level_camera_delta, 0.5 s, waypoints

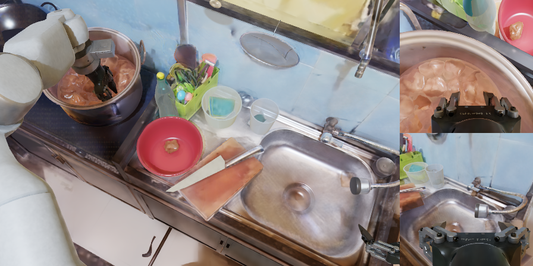R 437 821 162, -13 60 79, 99 0 16, 102. L -266 887 556, 17 98 1, 6 0 -100, 48. Camera 1007, 0 90 44, 100 0 0

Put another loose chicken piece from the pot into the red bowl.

L502513501500500500501
